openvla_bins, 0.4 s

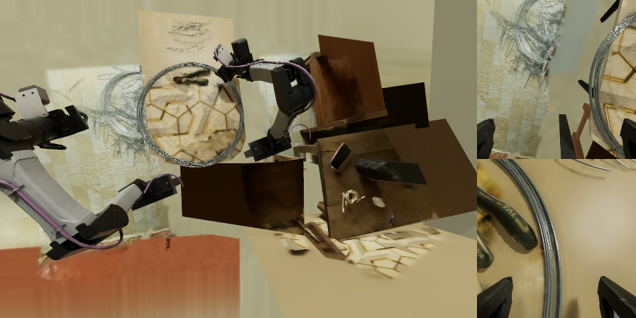R -86 -437 840, -67 -34 67, 53 -84 11, 61. L -510 -111 521, -25 -37 89, 93 -35 12, 90. Camera 875, 13 -4 -99

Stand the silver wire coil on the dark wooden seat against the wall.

127 130 136 128 128 129 172 128 128 128 128 128 128 255
